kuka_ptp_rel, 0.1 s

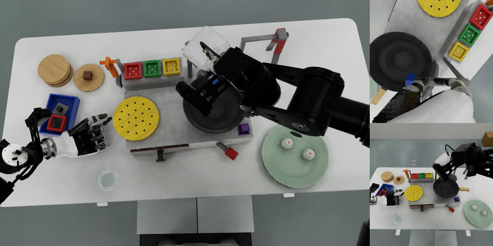R joints 104 -18 -9 83 -72 22 -23, 486 -31 204, 10 6 -99, 84 54 11, 8, tips -1 131 190, -1 162 211, -15 120 160, -37 126 155, -58 132 150. L joints -49 51 -1 -70 -52 -13 32, 425 224 70, 58 -81 11, 8 -7 -99, 31, tips 5 103 200, 7 168 213, 18 115 159, 40 119 155, 62 123 151. Camera 146 -8 861, 30 2 -95, -5 -100 -4

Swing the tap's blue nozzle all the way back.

R: PTP_REL {A1 -0.93, A2 -0.22, A3 -0.60, A4 -0.06, A5 -1.01, A6 -0.87, A7 0.53}
R: GRIP(5.9)
L: GRIP(35.9)
